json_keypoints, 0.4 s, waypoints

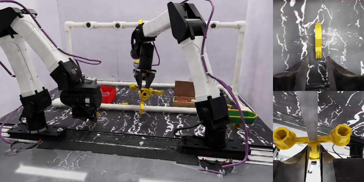R 187 -54 129, -36 8 -93, 25 -95 -18, 20. L 110 146 26, 82 -5 -58, -3 -100 5, 38. Camera -589 -155 383, 94 15 -31, 16 -99 0
{"right": {"points": [230.0, -64.1, 240.3, 181.9, -34.9, 132.4, 191.9, -73.4, 125.1]}, "left": {"points": [12.5, 151.8, 95.4, 109.6, 116.9, 27.8, 111.2, 174.8, 25.0]}}

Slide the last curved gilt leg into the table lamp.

{"right": {"points": [230.0, -64.1, 240.4, 183.6, -41.8, 131.2, 190.0, -66.3, 126.5]}, "left": {"points": [23.2, 143.1, 89.1, 121.3, 115.1, 19.5, 121.6, 173.5, 20.9]}}
